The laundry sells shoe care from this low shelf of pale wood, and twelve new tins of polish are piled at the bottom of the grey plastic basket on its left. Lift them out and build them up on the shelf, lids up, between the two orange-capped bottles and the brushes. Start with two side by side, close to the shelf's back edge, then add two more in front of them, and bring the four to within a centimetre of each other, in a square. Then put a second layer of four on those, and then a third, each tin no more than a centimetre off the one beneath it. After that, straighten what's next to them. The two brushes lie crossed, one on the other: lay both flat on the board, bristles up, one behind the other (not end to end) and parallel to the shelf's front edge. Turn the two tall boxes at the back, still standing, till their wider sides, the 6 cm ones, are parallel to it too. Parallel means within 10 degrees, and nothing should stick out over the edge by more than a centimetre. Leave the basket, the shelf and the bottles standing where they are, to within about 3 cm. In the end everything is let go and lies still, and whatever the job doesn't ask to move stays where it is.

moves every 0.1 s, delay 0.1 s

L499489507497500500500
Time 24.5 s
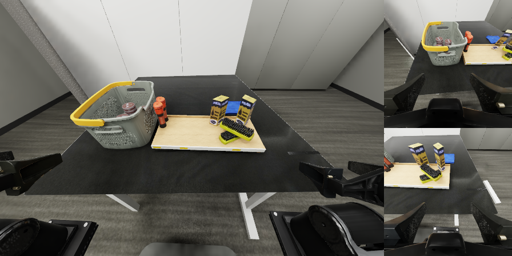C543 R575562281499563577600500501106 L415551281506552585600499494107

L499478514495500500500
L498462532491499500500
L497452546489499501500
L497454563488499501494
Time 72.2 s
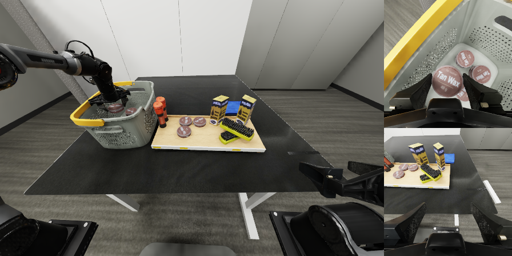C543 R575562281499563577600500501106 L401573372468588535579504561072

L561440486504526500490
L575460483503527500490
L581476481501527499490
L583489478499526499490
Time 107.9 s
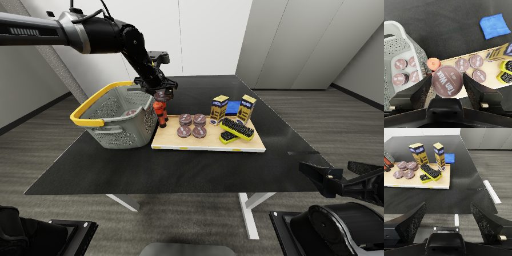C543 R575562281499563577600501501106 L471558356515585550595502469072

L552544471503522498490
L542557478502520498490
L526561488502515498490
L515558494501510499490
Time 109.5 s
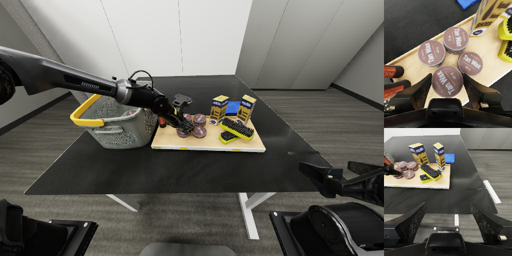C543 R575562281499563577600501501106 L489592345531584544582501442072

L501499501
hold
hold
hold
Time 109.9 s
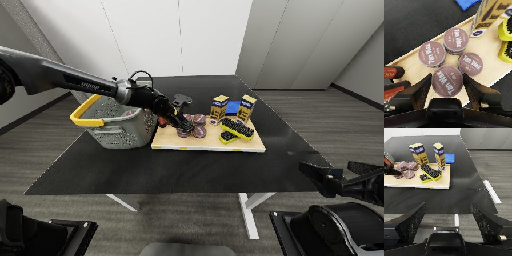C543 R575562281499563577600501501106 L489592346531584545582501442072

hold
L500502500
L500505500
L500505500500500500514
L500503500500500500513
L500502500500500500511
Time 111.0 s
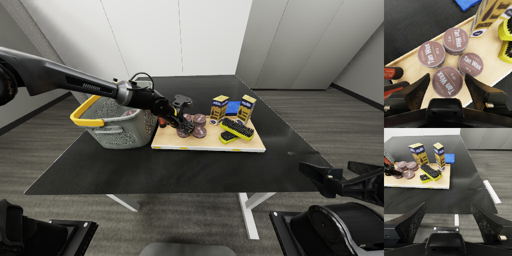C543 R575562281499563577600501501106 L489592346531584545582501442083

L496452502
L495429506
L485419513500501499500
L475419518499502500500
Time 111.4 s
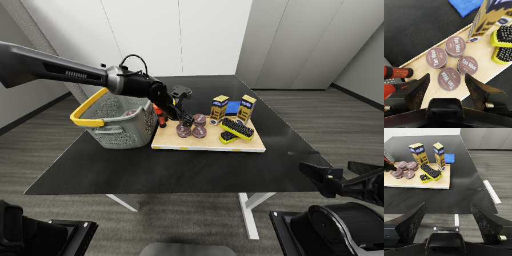C543 R575562281499563577600501501106 L488576348530584545581502442083

L461432526497503500500
L452444530497503500500
L444460535499504499500
L441471538501504498505
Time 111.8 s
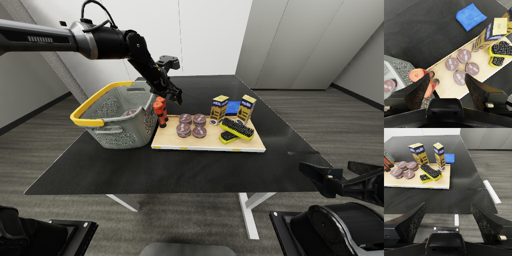C543 R575562281499563577600501501106 L473557359531585544581501441083

L440485541503505496507
L440494542504505495500
L441497543507505493500
L441497544508505492500
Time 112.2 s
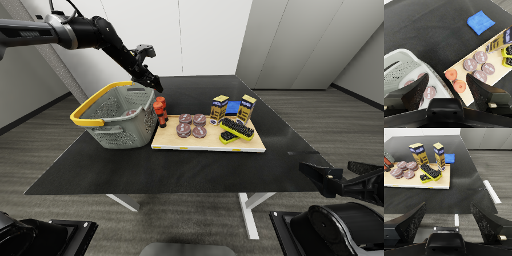C543 R575562281499563577600501501106 L451554374535581546579501439089

L442497545509505491500
L443499546509505492500
L454520537504505495500
L464540528500506498500
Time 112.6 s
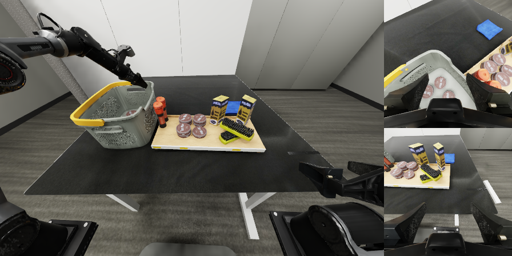C543 R575562281499563577600501501106 L429557390542574553578500438089

L483560514495505502500
L497571504492505505500
L504572500489504508500
L505574499488503511500
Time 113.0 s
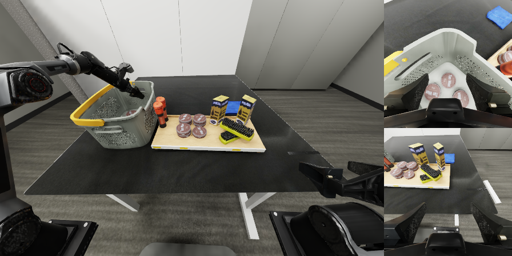C543 R575562281499563577600501501106 L424579393540580544576498435089

L504562498489502511500
L502547500492501509500
L501522502497501505500
L501504504
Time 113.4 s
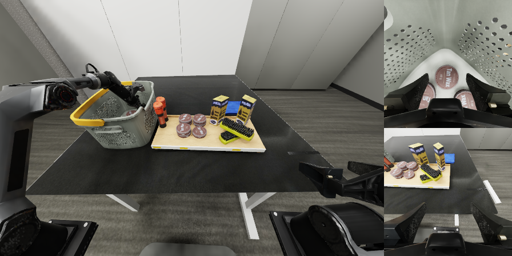C543 R575562281499563577600501501106 L424599391532589532575498434089

L502495504
L503493504
L503494503
L503494502
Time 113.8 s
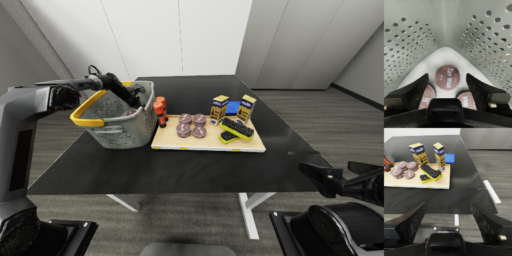C543 R575562281499563577600501501106 L424599391531589533575499433089

L503495502
L502497501
L502497501
L501498500
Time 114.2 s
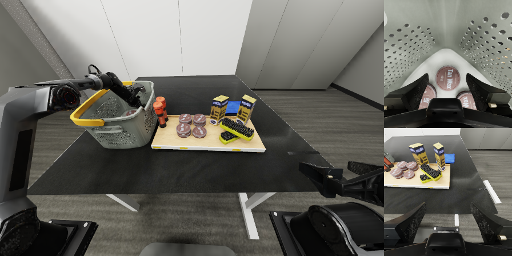C543 R575562281499563577600501501106 L424598392531589534574499433089

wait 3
L500507498
L500515498
L500520498
L500524498
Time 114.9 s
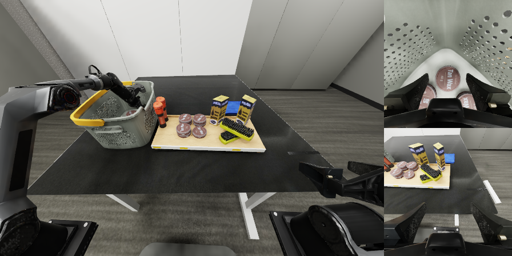C543 R575562281499563577600501501106 L424600392531589534574500433089

L500522498
L500519498
L500514498
L500510499
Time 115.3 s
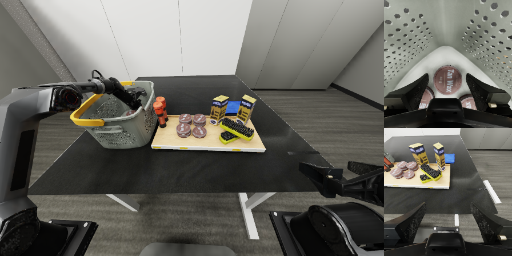C543 R575562281499563577600501501106 L425604392531589534574500433089

L500507498
L500507498
L500507498
L500507498
L500506498
L500504499
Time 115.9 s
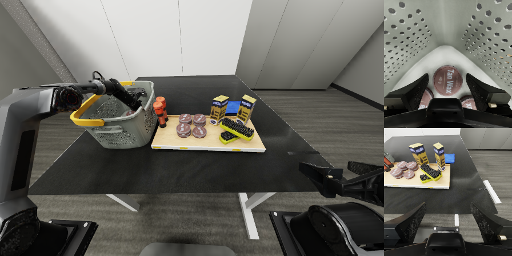C543 R575562281499563577600501501106 L425605391531589534574499433089

L499502499
hold
hold
hold
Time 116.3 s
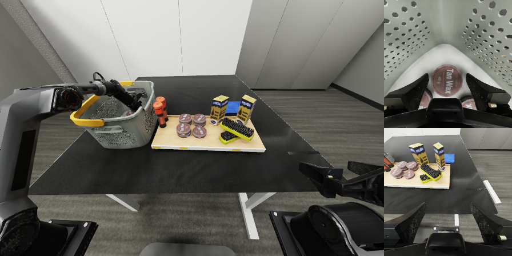C543 R575562281499563577600501501106 L425606391532589534574499433089

hold
L499499501500499500460
L499500501500499500460
L499499501500499500460
L500499500500500500460
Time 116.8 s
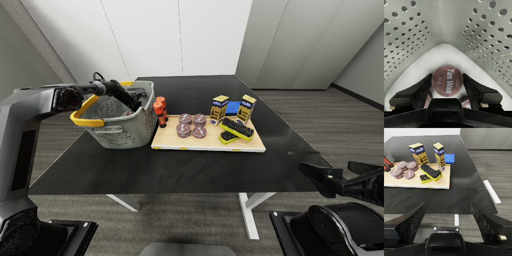C543 R575562281499563577600501501106 L425606391532589534574499433072

L500499501500500500460
L500499500500500500460
L500485501501500498490
L500471501503500497490
L501446501507500494490
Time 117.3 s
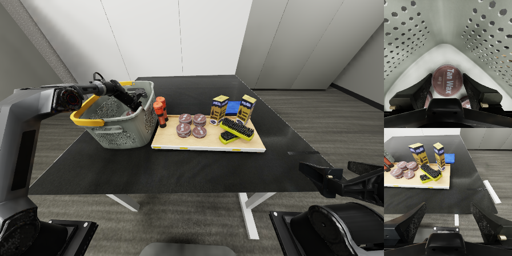C543 R575562281499563577600501501106 L425606391532589533574498433072

L501423502511500491490
L501409502513500489490
L502406500513501489490
L511409494511502490490
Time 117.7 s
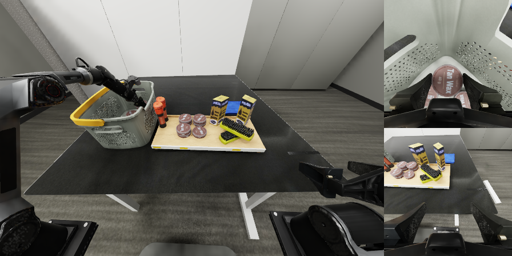C543 R575562281499563577600501501106 L425581392540580544576498435072

L519411490509502492490
L536420481507502495490
L551430473504502497490
L566452464500502500490
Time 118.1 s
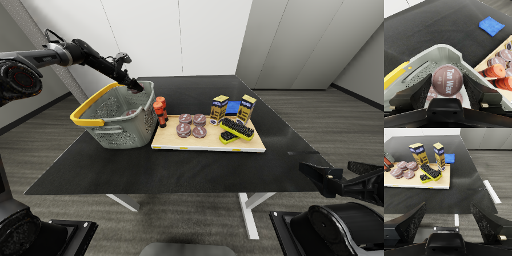C543 R575562281499563577600501501106 L432556389546573551575499434072

L572472458497502503490
L573489455494501505490
L571495457494500506490
L569495459496500506490
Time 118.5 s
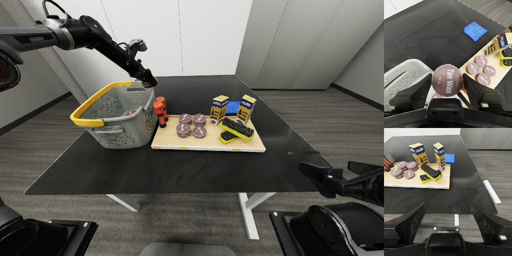C543 R575562281499563577600501501106 L457550375544578544573497432072

L569494460497499506490
L569495460498499505490
L569496460499499504490
L567503460499500503490
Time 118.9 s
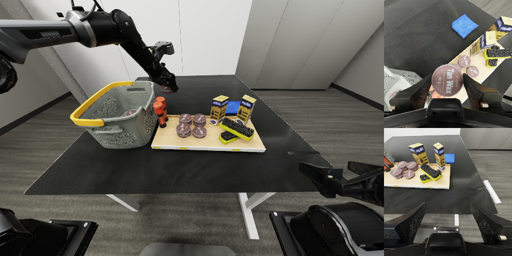C543 R575562281499563577600501501106 L481551361539583539573498432072

L566509462499500503490
L561528466498500504490
L556543471497499505490
L541559480497499506490
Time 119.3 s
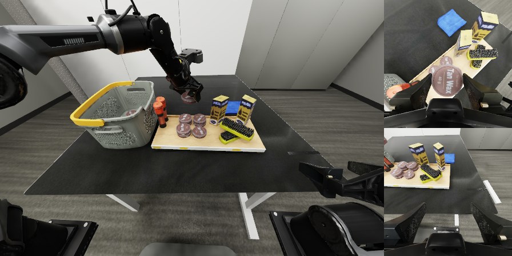C543 R575562281499563577600501501106 L502558348536586536572498431072

L529570486497499506490
L515568494498500504490
L507561499
L503543502
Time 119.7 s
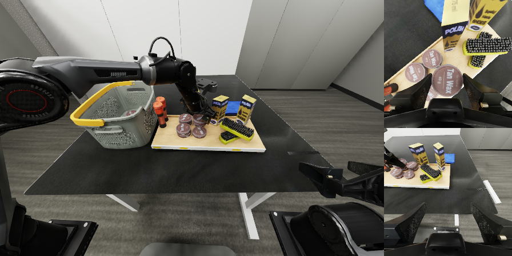C543 R575562281499563577600501501106 L509582343531590531573499432072

L502528504
L501516506503501500490
L499511506
L498508506
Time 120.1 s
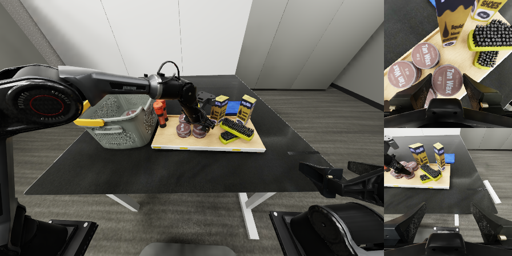C543 R575562281499563577600501501106 L509590343531590532573499432072

L497507505
L498505504
L498502504
L499501503
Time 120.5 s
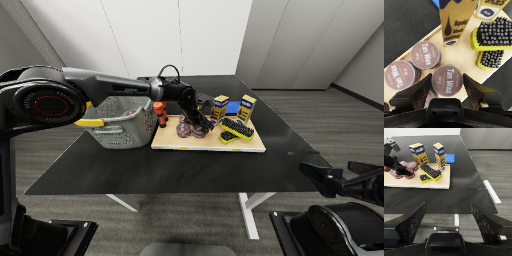C543 R575562281499563577600501501106 L509592344531590532573499432072

L499500503
L499500503
L499500502
L499500502
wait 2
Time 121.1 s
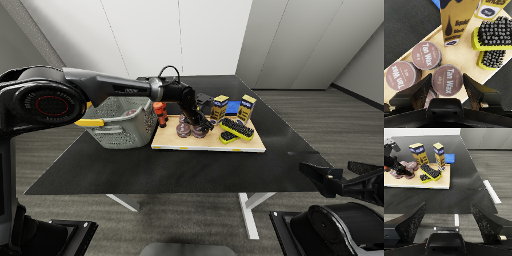C543 R575562281499563577600501501106 L508592344531589533573500431072

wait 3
L500502500
L500505500
L500505500500499500514
L500503500500499500513
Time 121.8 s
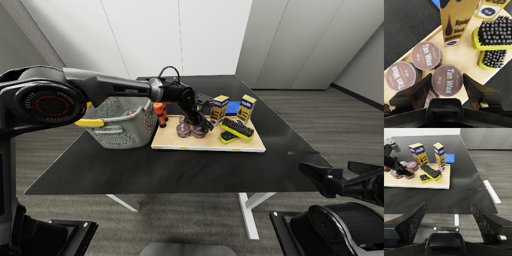C543 R575562281499563577600501501106 L508593344531589533573500431072

L500502500500500500511
hold
L500502499
L500502498
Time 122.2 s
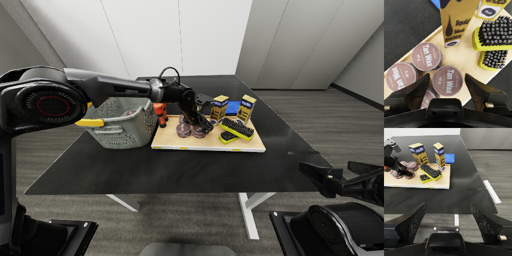C543 R575562281499563577600501501106 L508592345531589534572501431083

L499489498
L499475499
L494451500500494500500
L490429503501489498500
L476420508502481497500
L463421510503477497500
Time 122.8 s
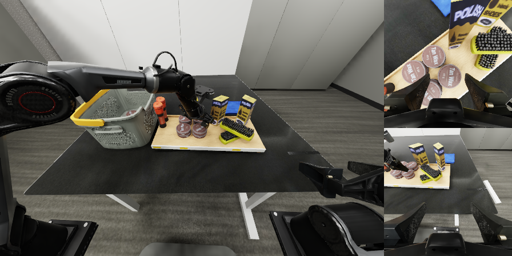C543 R575562281499563577600501501106 L505577346528589536579501438083

L445437513503473498500
L433450516503472499500
L423467519503471499500
L419480518503472499500
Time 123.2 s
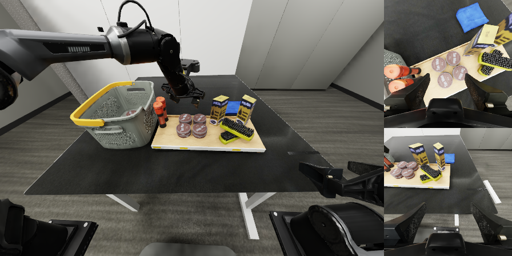C543 R575562281499563577600501501106 L491560350519587545591501460083

L418490517503473500505
L419493519503474499505
L420494520504474499500
L421493520505474499500
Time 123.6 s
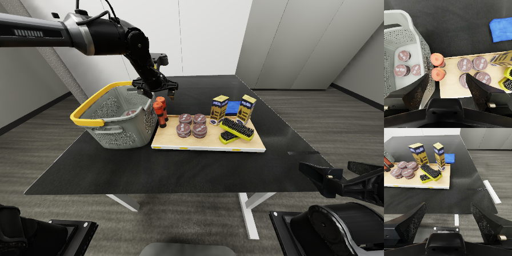C543 R575562281499563577600501501106 L461558358502586551600502493087

L421494519505475500500
L421494519505475500500
L421497518505475500505
L422501518505474500505
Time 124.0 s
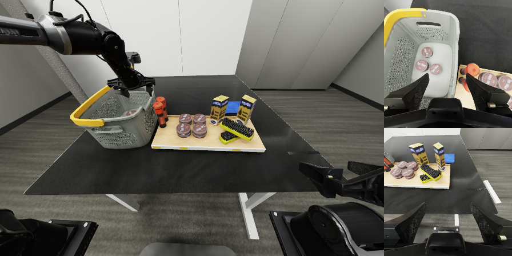C543 R575562281499563577600501501106 L435558365486584553598502522089

L424512517504473501500
L427522517504472501500
L437543515503473502500
L446557512502474502500
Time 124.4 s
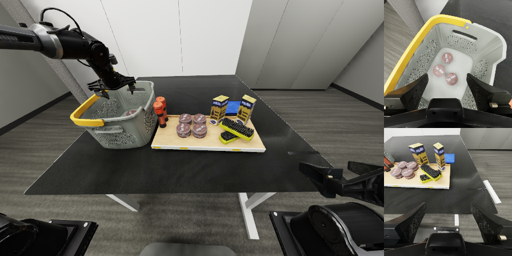C543 R575562281499563577600501501106 L410564371469581549586502551092

L463567509502479502500
L475571506502482501500
L488561504502489501500
L495549502502495500500
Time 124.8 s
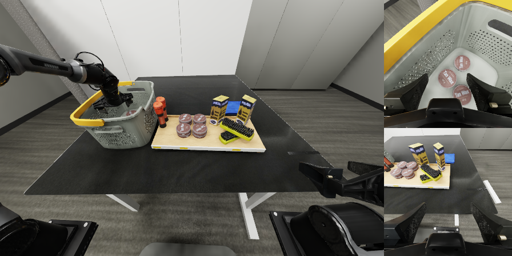C543 R575562281499563577600501501106 L400587372457580542573503568092

L498527501
L499510502
L498501501
L498499501
